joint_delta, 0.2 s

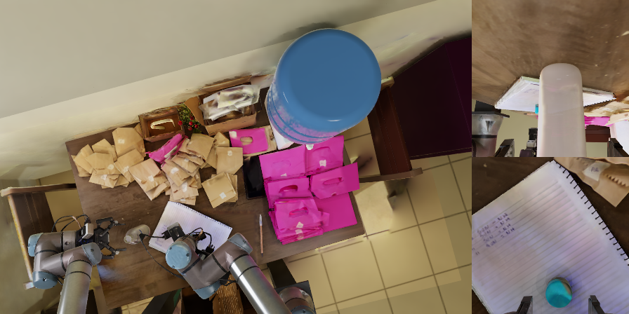R joints 117 -83 121 -128 -90 -169, 350 16 81, -1 0 -100, 29 -96 0, 56. L joints 96 -68 120 -106 -155 129, 423 246 101, -16 -93 -34, 99 -17 0, 88. Camera 518 -209 1534, 7 -1 -100, -23 -97 -1

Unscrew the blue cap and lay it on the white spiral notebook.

R500457462580501499499 L549487431653530583500
